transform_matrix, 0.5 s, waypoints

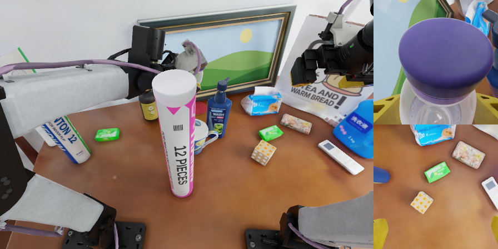R 276 -280 298, 44 -1 -90, -2 -100 0, 94. L 388 23 238, 68 -59 -44, -73 -50 -47, 62. Camera -89 5 540, 68 5 -73, 5 -100 -2
right matrix: 0.897 -0.017 0.442 0.276 -0.015 -1.000 -0.008 -0.280 0.442 0.001 -0.897 0.298; gripper: 0.094
left matrix: -0.056 -0.730 0.681 0.388 -0.638 -0.498 -0.587 0.023 0.768 -0.467 -0.438 0.238; gripper: 0.062

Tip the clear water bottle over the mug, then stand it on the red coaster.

right matrix: 0.897 -0.017 0.442 0.276 -0.015 -1.000 -0.008 -0.280 0.442 0.000 -0.897 0.298
left matrix: 0.321 -0.646 0.692 0.438 -0.337 -0.761 -0.555 0.017 0.885 -0.055 -0.462 0.251; gripper: 0.021
